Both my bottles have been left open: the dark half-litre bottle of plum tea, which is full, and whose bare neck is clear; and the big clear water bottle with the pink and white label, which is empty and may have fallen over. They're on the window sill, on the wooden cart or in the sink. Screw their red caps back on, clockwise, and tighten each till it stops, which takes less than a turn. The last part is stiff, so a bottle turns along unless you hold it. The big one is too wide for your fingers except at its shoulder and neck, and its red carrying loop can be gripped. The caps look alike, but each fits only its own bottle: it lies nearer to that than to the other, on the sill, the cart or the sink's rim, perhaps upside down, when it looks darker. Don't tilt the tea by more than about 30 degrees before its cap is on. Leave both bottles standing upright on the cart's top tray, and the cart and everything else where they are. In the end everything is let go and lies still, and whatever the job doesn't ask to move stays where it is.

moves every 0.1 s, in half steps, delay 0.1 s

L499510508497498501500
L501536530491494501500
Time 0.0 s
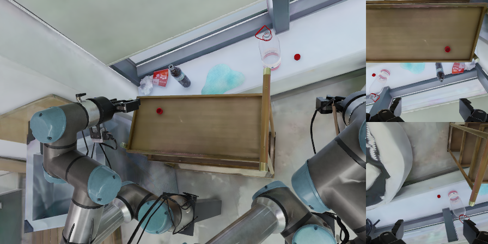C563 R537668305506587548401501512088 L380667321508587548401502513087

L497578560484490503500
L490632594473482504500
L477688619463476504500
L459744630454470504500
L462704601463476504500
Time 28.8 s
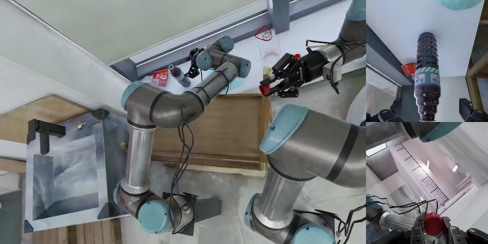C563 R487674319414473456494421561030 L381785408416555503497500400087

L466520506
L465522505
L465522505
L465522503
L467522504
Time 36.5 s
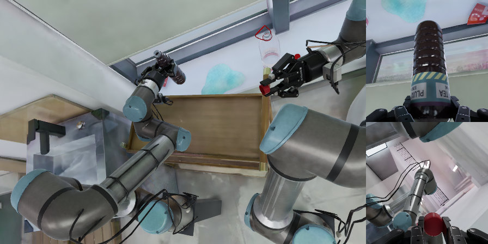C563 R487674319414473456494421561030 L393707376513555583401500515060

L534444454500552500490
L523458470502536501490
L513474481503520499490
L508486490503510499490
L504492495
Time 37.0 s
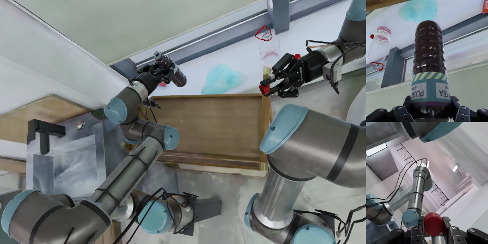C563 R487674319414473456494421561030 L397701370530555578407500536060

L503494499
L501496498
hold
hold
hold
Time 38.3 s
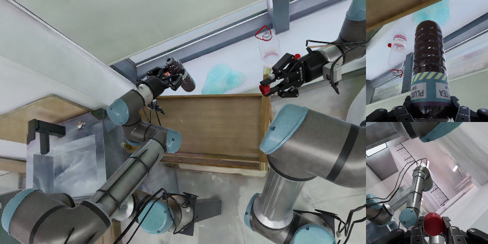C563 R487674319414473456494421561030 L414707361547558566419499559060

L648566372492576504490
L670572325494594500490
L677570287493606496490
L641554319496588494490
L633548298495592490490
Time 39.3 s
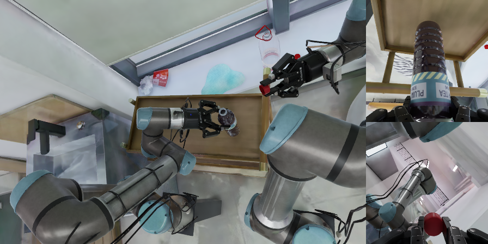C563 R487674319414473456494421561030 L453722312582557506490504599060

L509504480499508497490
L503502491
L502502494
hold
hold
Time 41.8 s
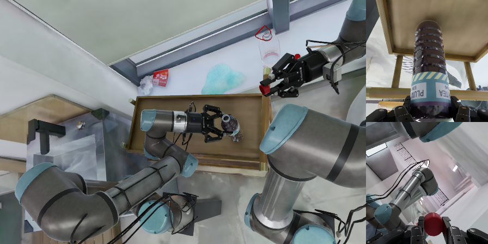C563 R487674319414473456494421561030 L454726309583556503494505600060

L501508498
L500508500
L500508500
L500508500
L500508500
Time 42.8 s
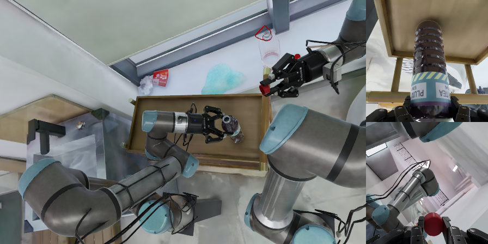C563 R487674319414473456494421561030 L454728309583556502494505600060

L500506500
L500506500
L500506500
L500506500
L500506500
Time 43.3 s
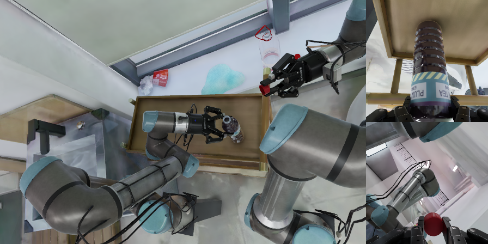C563 R487674319414473456494421561030 L454729309583556502494505600060

L498508499
L500500500
hold
L500498500
L500496500
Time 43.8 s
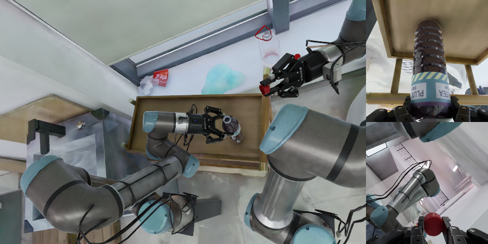C563 R487674319414473456494421561030 L454729309583555503494504600060

L500494500
L500494500
L500494500
L502494501
L502496501
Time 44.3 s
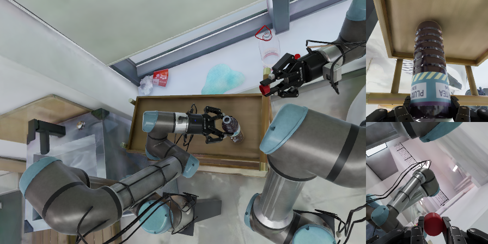C563 R487674319414473456494421561030 L454729309583556502494505600060

L502496501
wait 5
R497502497502498501490
R488508485509494499490
R474516470520488496490
R456526449536480493490
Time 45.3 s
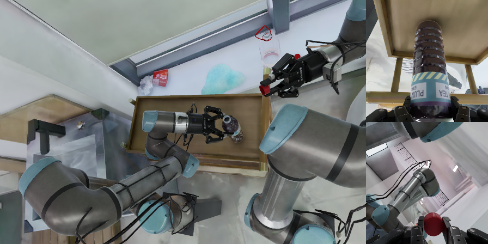C563 R487675319415474455493420560030 L455728309583556502494505600060

R441538432552470490490
R429550415567462489490
R424564405580452489490
R424576401592444489490
R427586402601436489490
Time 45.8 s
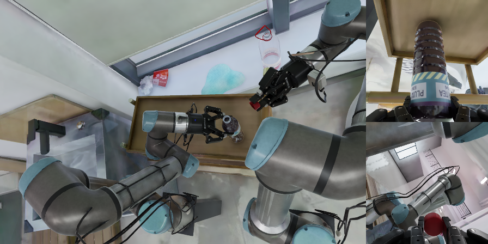C563 R477682307424496435480406529030 L455728309583556502494505600060

R431592409608430492490
R439594425614422492490
R444590441616418493490
R449582464618414495490
R451568484620410496490
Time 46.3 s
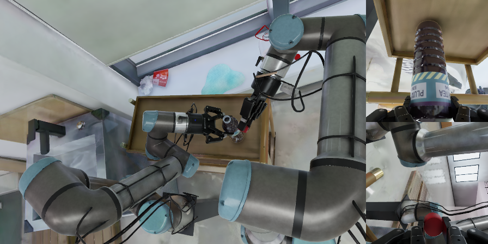C563 R467696295454542422477409464030 L455728309583556502494505600060

R450552504617410497490
R447532520615412496490
R442510533611414497490
R438490540604420499490
R437472542597426499490
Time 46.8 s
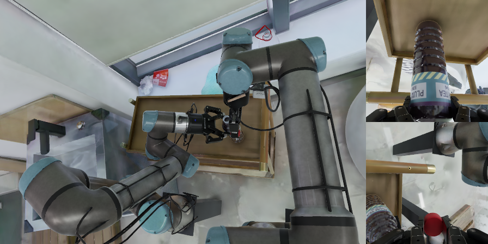C563 R461702296484581444501443418030 L455728309583556502494505600060

R436458540589432500490
R440450535578442499490
R446446528568450499490
R455450521553462499490
R466460514538472500490
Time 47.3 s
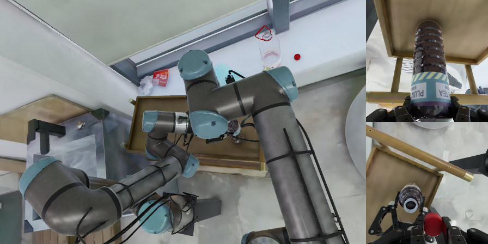C563 R452697302497598482532484407030 L455728309583556502494505600060

R478474508525482500490
R486484504515490501490
R493492502508494501490
R496496501
hold
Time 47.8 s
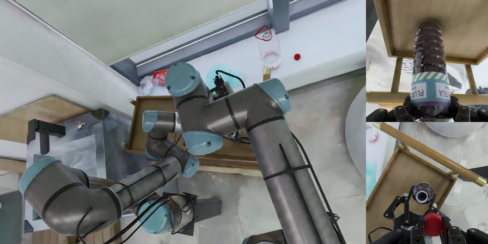C563 R448693303498600495541496409030 L455728309583556502494505600060

hold
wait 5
R504510506
R511518512
R512522515
R517526518
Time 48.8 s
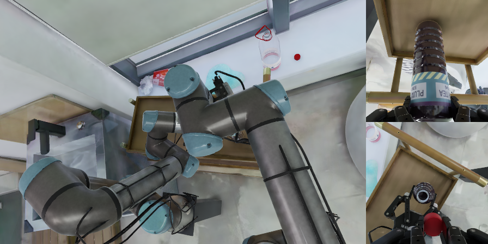C563 R448693304498600496542497409030 L455728309583556502494505600060

R518528521
R518530521
R515524518
R515524518
R513522517
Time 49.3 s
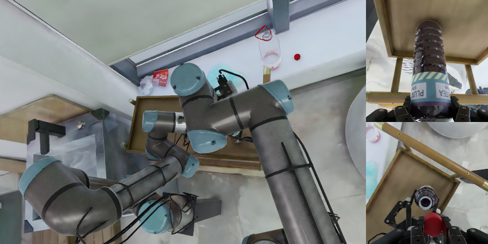C563 R450698306498600496542497409030 L455728309583556502494505600060

R514522515
R514520515
R514518515
R513518513
R511516512
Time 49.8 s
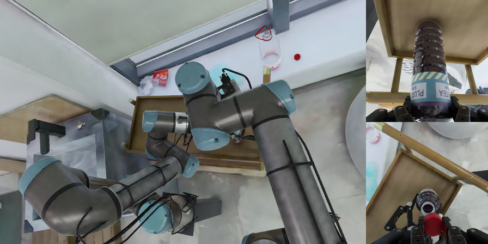C563 R452700308498600496542497409030 L455728309583556502494505600060

R511516512
R509514511
R509514509
R509512509
R508512509
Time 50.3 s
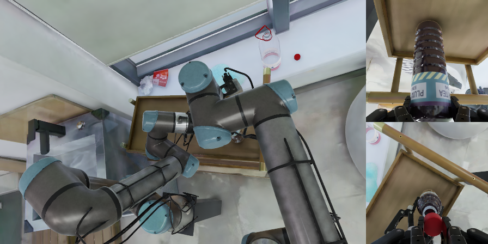C563 R453702309498600496542497409030 L455728309583556502494505600060

R508510507
R506508506
R506508506
R505508504
R505510504
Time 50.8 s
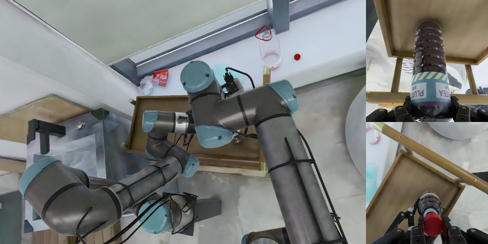C563 R453703310498600496542497409030 L455728309583556502494505600060

R505510504
R505510504
R505510504
R503510503
R503510503
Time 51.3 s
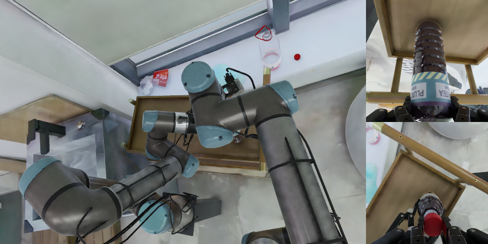C563 R454705310498600496542497409030 L455728309583556502494505600060

R503510503
R503510503
R503508503
R503506503
R503504503
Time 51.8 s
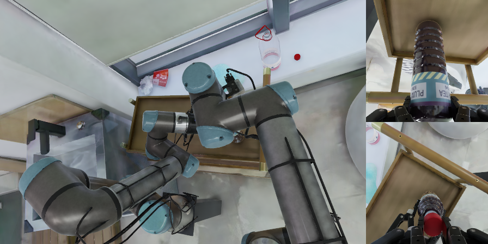C563 R454706310498600496542497409030 L455728309583556502494505600060

R503502503
R503502503
R504500501
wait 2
R500500500500502500490
R500500500500504500490
R498502499500508500490
R498504499498512499490
R498506499498518499490
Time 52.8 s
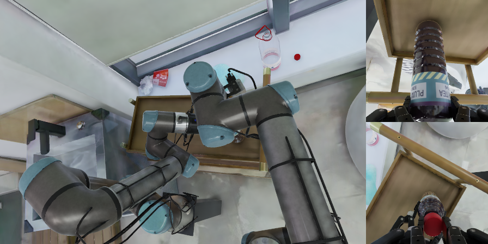C563 R454706310498600496539497408030 L455728309583556502494505600060

R498506499498522499490
R498506499499528497490
R499506497501534498490
R501506498501540498490
R501506498501544498490
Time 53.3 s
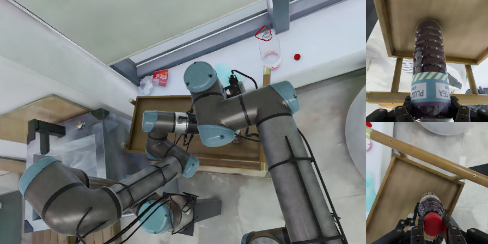C563 R454707310498600495525496403030 L455728309583556502494505600060

R500502500501546498490
R498502499499546497490
R498500499499548497490
R498502499499548497490
R498502499499548497490
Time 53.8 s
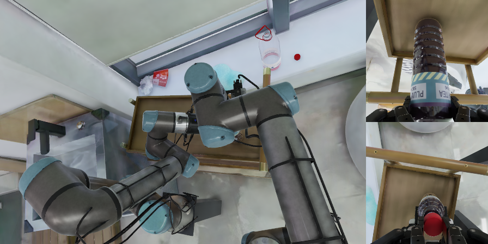C563 R454708310498600495501495400030 L455728309583556502494505600060

R498504499499548497490
R498504499501548498490
R498504499501550498490
R498504499501550498490
R498504499499550497490
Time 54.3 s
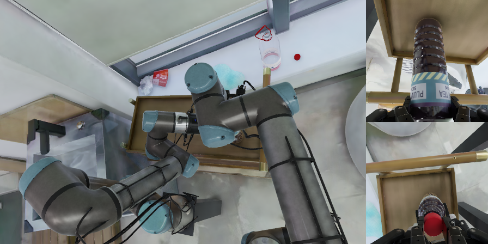C563 R454708310498600495475495403030 L455728309583556502494505600060

R498502499499548497490
R498504499499548497490
R498504499499548497490
R498506499499548497490
R498506499499548497490
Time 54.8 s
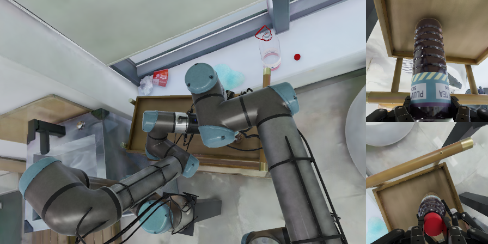C563 R454709310498600495451495413030 L455728309583556502494505600060

R498506499499550497490
R498506499499550497490
R498506499501550498490
R498506499501548498490
R498506499501548498490
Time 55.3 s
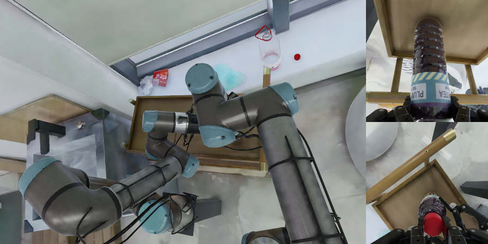C563 R454709310498600495430495429030 L455728309583556502494505600060

R498504499499548497490
R499504497499548497490
R499502497499550497490
R500500500500500500490
R500500500500500500490
